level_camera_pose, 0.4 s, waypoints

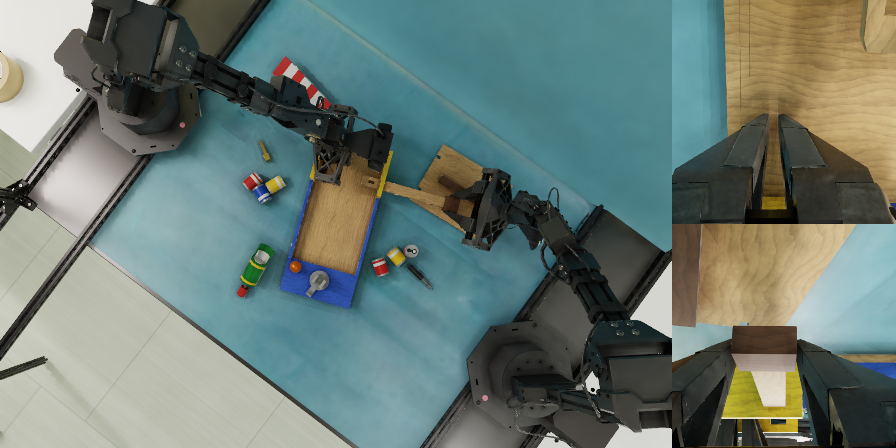R 244 1014 100, -55 82 18, -29 1 -96, 29. L 25 1045 208, 27 96 -7, -24 0 -97, 0. Camera 1068, 0 100 6, 100 0 0
R561753275445582518471501404029 L506761302527596493476500403000

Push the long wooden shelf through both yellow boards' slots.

R548753278444581517472501404000 L504765302522597494476499403000
